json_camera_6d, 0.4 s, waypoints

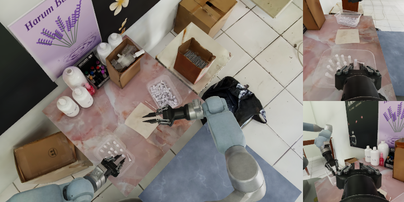R -28 77 1079, -98 17 15, -10 -92 37, 18. L -134 261 1176, 42 -24 88, 76 63 -19, 21. Camera 1233, 0 -29 -96
{"right": {"position": [-0.028, 0.077, 1.079], "rotation": [-0.196, -0.349, -0.916, -0.102, -0.922, 0.373], "gripper": 0.018}, "left": {"position": [-0.134, 0.261, 1.176], "rotation": [0.503, -0.742, -0.443, 0.755, 0.627, -0.192], "gripper": 0.021}}

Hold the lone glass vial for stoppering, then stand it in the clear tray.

{"right": {"position": [-0.028, 0.078, 1.080], "rotation": [-0.197, -0.351, -0.915, -0.103, -0.921, 0.375], "gripper": 0.018}, "left": {"position": [-0.142, 0.248, 1.107], "rotation": [0.502, -0.739, -0.449, 0.756, 0.627, -0.188], "gripper": 0.021}}
